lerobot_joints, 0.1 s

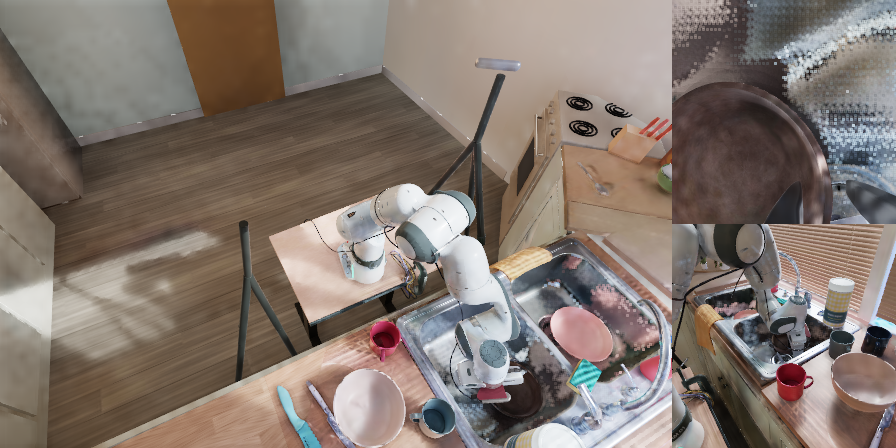R joints 2 34 10 -124 21 167 60, 566 141 -142, 11 23 -97, -42 -87 -26, 40. Camera 650 -459 1124, -57 29 -77, 45 90 0
{"j1.pos": 2.4, "j2.pos": 34.2, "j3.pos": 10.0, "j4.pos": -124.5, "j5.pos": 21.4, "j6.pos": 166.9, "j7.pos": 60.3, "grip.pos": 50}

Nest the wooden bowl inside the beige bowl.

{"j1.pos": 2.0, "j2.pos": 33.5, "j3.pos": 10.3, "j4.pos": -125.1, "j5.pos": 21.6, "j6.pos": 166.8, "j7.pos": 60.0, "grip.pos": 50}
